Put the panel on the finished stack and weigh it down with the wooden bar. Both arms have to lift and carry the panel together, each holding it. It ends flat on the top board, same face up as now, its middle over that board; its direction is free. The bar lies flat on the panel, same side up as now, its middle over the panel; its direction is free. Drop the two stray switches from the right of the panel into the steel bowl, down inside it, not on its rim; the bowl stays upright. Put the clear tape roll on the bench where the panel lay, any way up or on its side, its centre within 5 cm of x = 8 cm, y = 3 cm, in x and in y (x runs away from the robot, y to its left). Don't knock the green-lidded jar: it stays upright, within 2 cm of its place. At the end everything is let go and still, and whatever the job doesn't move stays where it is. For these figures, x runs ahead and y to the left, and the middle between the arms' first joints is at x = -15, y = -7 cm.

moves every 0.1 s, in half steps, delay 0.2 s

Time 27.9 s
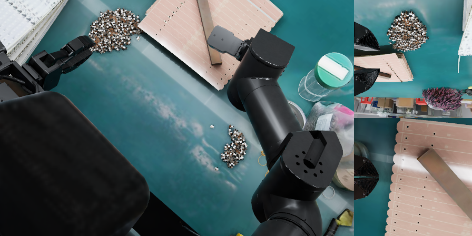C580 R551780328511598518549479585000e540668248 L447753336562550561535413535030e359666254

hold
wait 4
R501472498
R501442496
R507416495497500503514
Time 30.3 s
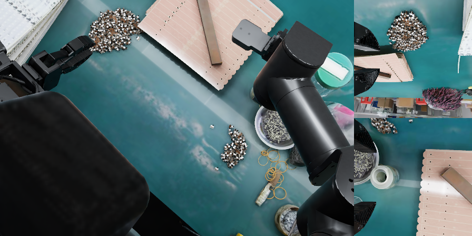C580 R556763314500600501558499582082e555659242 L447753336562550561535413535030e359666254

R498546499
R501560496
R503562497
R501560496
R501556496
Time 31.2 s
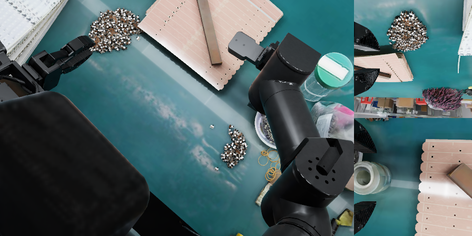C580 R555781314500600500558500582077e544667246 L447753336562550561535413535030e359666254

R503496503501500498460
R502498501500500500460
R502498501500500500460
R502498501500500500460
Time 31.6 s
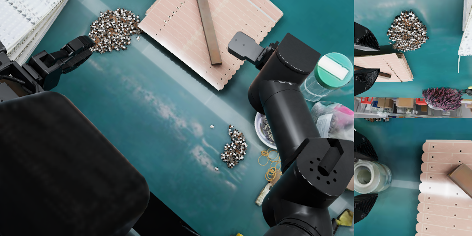C580 R555780314500600500558500582056e544666246 L447753336562550561535413535030e359666254

R502498501
R503498503
hold
hold
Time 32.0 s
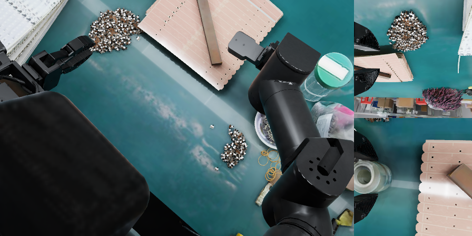C580 R555780314500600500558500582056e544666246 L447753336562550561535413535030e359666254

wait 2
R489470504
R479440508
R469414518
R460406518
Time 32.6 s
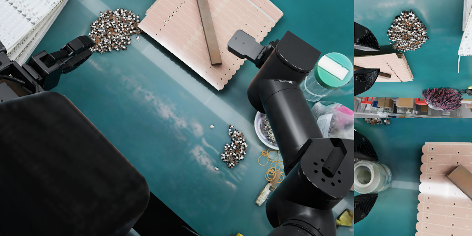C580 R554775314500600499558501581056e547664245 L447753336562550561535413535030e359666254

R428428501
R401452480
R374478462
R371492456
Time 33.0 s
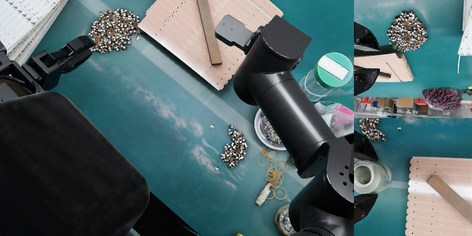C580 R544761315501600500559500581056e552660244 L447753336562550561535413535030e359666254

R365504454500488503490
R362510457500478503490
R365522459499466502490
R368532462499458502490e453528515
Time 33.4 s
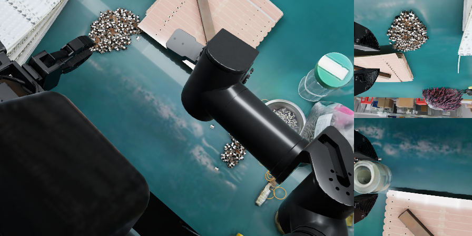C580 R519759307501600500554499584056e549664243 L447753336562550561535413535030e359666254

R379542466500454500490e449528516
R380552461499456502490
R416566472497470500490
R449576482498486499490
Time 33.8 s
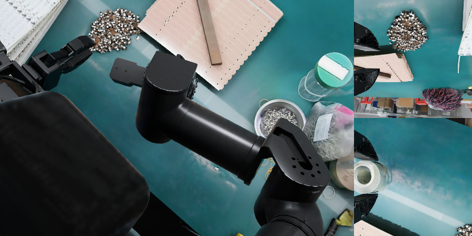C580 R493765300500600501528499596056e540670246 L447753336562550561535413535030e359666254

R481562489
R488544487
R495520493499500502527
R495506496499500502527
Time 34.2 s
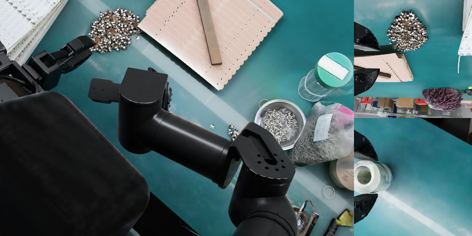C580 R484778298501600501517499598056e531675247 L447753336562550561535413535030e359666254

R498500499500502500524
R500500500500502500511
hold
hold
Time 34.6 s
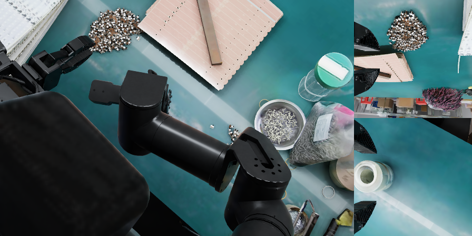C580 R484779297500600500518500598081e530677245 L447753336562550561535413535030e359666254

hold
hold
hold
hold
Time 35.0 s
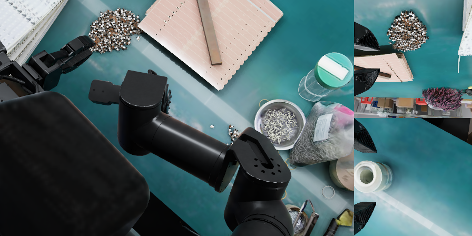C580 R484779297500600500518500598082e530677245 L447753336562550561535413535030e359666254

R500470500
R500440500
R521426503502502501488
R544430498502504501488
R575468494501510498471
R589502490501514498477
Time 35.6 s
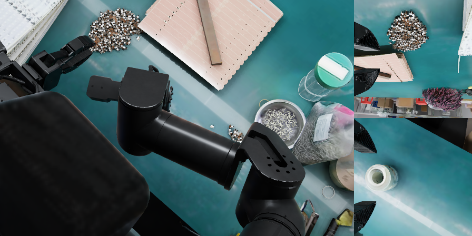C580 R486768296500600500519500598077e535674245 L447753336562550561535413535030e359666254

R605530483498516499467e548510439
R608540483499518502477e541512435
R603552479497518500474
R597552484498516499483
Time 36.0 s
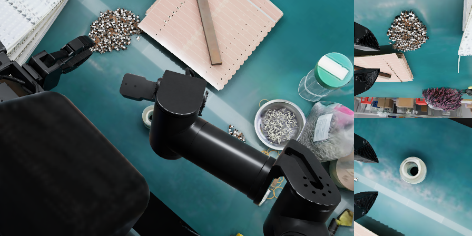C580 R504769295500600501528499596044e546672238 L447753336562550561535413535030e359666254

R568552485499510502489
R550552488499508502495
R524530491
R508510494
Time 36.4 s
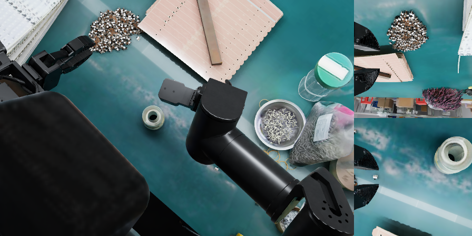C580 R522781293500600501537499593022e550674229 L447753336562550561535413535030e359666254

hold
hold
R497516500
R494532500
R495530496
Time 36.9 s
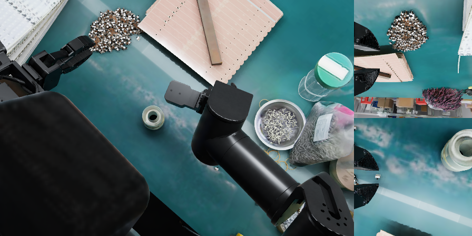C580 R523783292500600501538499593022e549675228 L447753336562550561535413535030e359666254

R497520497
R498510499498500499495
R498506499500500500495
R500504497500500500480
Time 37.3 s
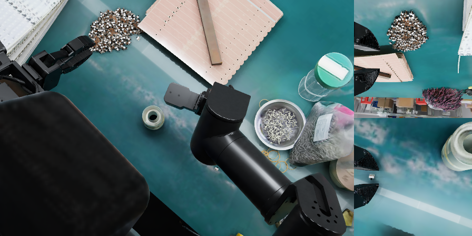C580 R522788292500600500538500592021e547677229 L447753336562550561535413535030e359666254

R503504497500500500482
R503502497500500500489
hold
hold
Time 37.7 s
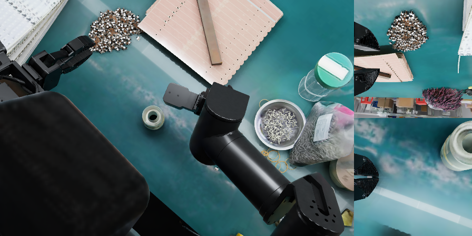C580 R522788292500600501538499593003e547677229 L447753336562550561535413535030e359666254

hold
R505468497
R510436498
R554434508501504498498
R598450506501510498498
R629468501501514498498
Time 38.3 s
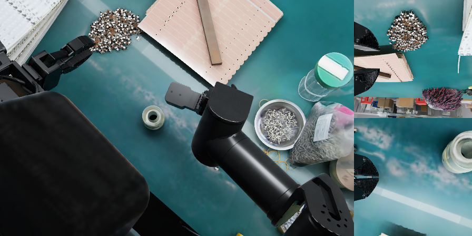C580 R524781291500600500539500592003e551674227 L447753336562550561535413535030e359666254

R629478504500514500498
R628492500500514500498
R625498503501512498498
R592520501501508498498
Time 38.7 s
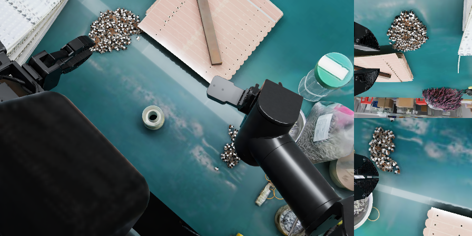C580 R548776291499600500546501589003e559668222 L447753336562550561535413535030e359666254

R562536501
R524526500
R506508500
R496500505
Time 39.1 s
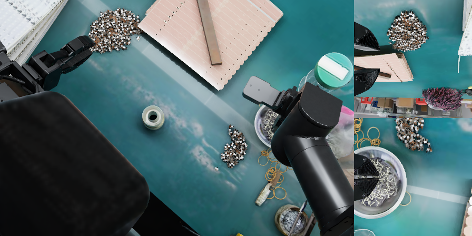C580 R565780291500600501550499586003e561666222 L447753336562550561535413535030e359666254

R496498505
R497498503
R497498503
R497498503
R497498503
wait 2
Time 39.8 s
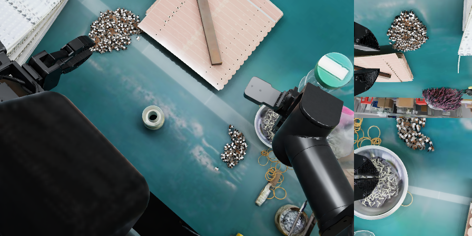C580 R565781291500600500550500586002e560667222 L447753336562550561535413535030e359666254

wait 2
R500498500500500500519
R500498500500500500519
R481478486500502500516
R461458471498504499507
R426468454500506500500
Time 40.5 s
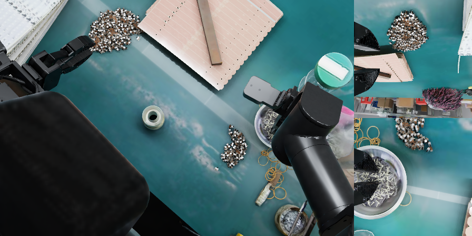C580 R564780290500600500551500586017e561667221 L447753336562550561535413535030e359666254

R403486441502508501500
R387504425500508503500
R386508424500508503500
R390514428497508503500
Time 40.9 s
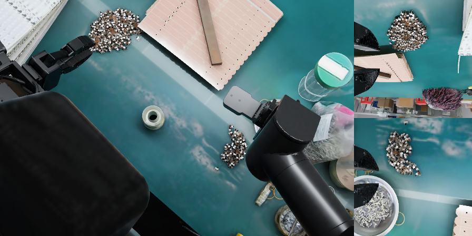C580 R550774281501600501556499583021e562667213 L447753336562550561535413535030e359666254

R398520432497508503500
R422534453e458546469
R442546463500502503500e460540476
R470532476
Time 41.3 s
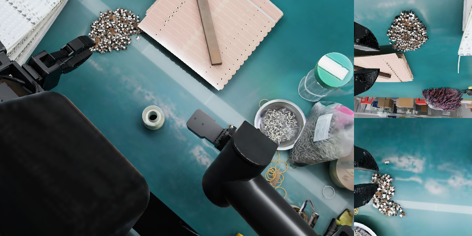C580 R531777268501600500561499579021e557674207 L447753336562550561535413535030e359666254

R489512488
hold
hold
hold
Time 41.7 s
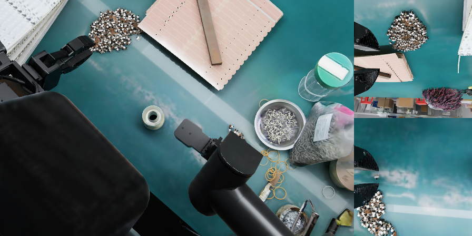C580 R525782264500600500562500579021e553679204 L447753336562550561535413535030e359666254

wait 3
R500518500
R497534500
R497530497
R497520497
R500510500500502500496
R498504499
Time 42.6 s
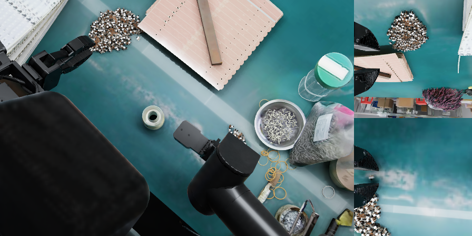C580 R525787264500600500562500579021e551680204 L447753336562550561535413535030e359666254

R500504497500500500480
R498504496499500502482
R498504493497500500489
R498504493
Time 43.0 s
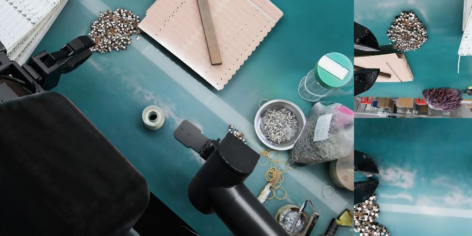C580 R525788265500600501562499578007e550681204 L447753336562550561535413535030e359666254

R498504493
R498502493
R498502493
R498504493
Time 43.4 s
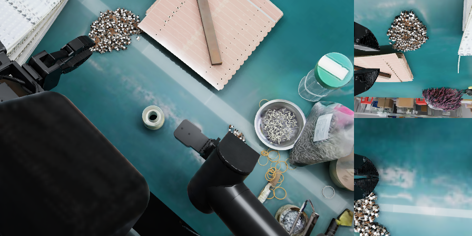C580 R525788265500600501562499578002e551680205 L447753336562550561535413535030e359666254

R498504493
R498502493
R500474494
R501444496
R536438526
R567448548
R596466563
R605482568
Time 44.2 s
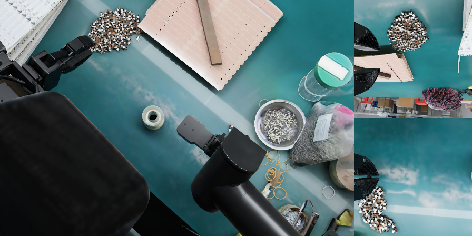C580 R530778268499600499562501579002e555676207 L447753336562550561535413535030e359666254

R611488568
R607488569
R598496564
R592504559
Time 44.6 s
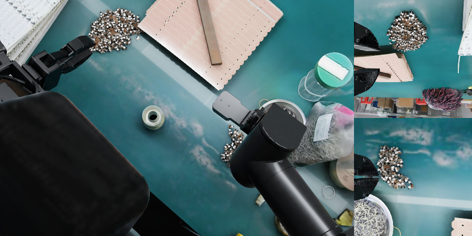C580 R548776280499600500561501579002e560671212 L447753336562550561535413535030e359666254

R568522541
R547534528
R521524510
R507508501
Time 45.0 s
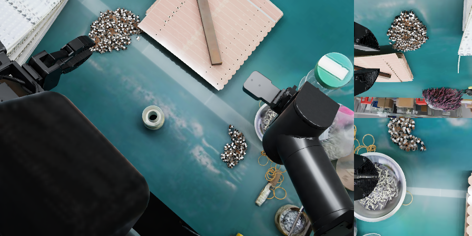C580 R564780291500600500562500579002e559669221 L447753336562550561535413535030e359666254

hold
hold
hold
hold
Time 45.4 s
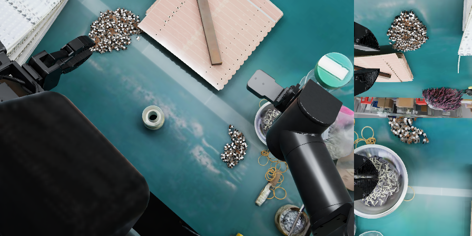C580 R565781291501600500562500579002e558669223 L447753336562550561535413535030e359666254

R498498499500500500529
R498498499500500500529
R498472496500500500523
R498448493500500500509
R489426485
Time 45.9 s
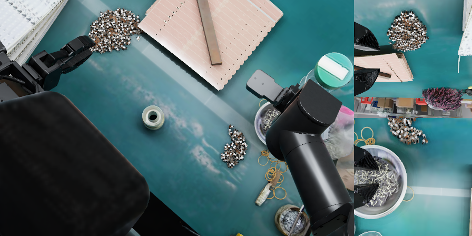C580 R564780291500600500562500578025e559669222 L447753336562550561535413535030e359666254

R480420472
R475434468
R477450469
R485474481
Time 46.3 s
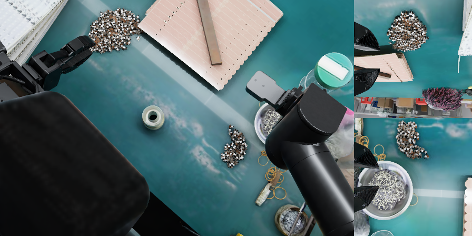C580 R562767286500600500562500578030e564664215 L447753336562550561535413535030e359666254

R495490496
hold
hold
hold
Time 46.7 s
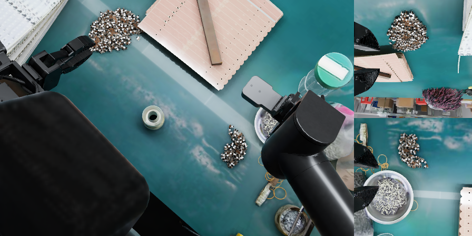C580 R559762283500600500562500578030e567662211 L447753336562550561535413535030e359666254

hold
hold
hold
hold
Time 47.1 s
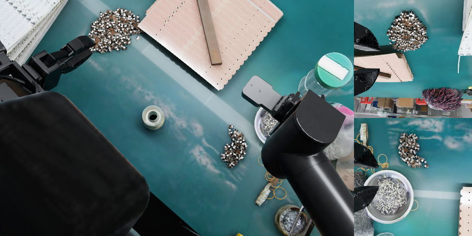C580 R559762283500600500562500579030e567662211 L447753336562550561535413535030e359666254

hold
hold
hold
hold
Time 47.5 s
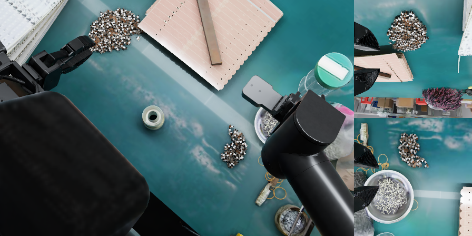C580 R559762283500600500562500579030e567662211 L447753336562550561535413535030e359666254

hold
hold
hold
hold
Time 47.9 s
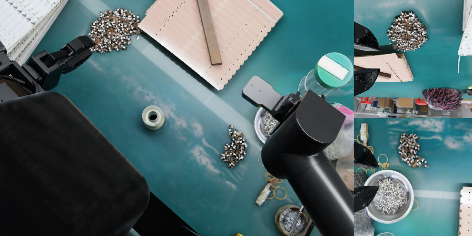C580 R559762283500600500562500579030e567662211 L447753336562550561535413535030e359666254

done
